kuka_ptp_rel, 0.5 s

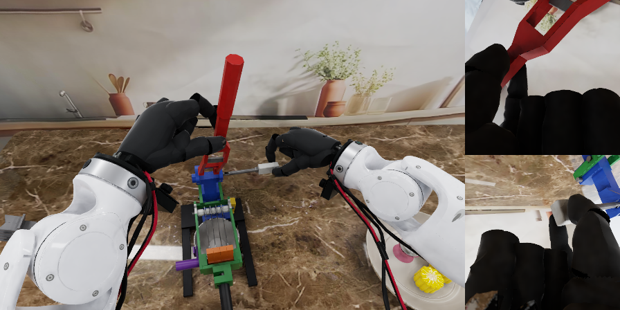R joints -56 -48 43 -84 -20 -13 5, 537 -94 194, -12 86 -49, -99 -15 -2, 12, tips 12 -137 195, 18 -152 183, -25 -133 94, -8 -135 88, 8 -125 80. L joints 94 -91 -77 -122 56 3 -19, 460 6 359, 21 -97 -13, 97 19 14, 10, tips 1 140 194, 6 152 184, -23 131 94, -13 128 84, 4 124 76. Camera 160 -10 625, 69 0 -73, 0 -100 0

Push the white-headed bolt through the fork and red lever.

R: PTP_REL {A1 0.00, A2 -0.02, A3 0.00, A4 -0.03, A5 -0.06, A6 0.03, A7 -0.04}
R: GRIP(0.0)
L: PTP_REL {A1 0.33, A2 0.09, A3 0.28, A4 1.19, A5 0.79, A6 -0.54, A7 1.58}
L: GRIP(0.0)
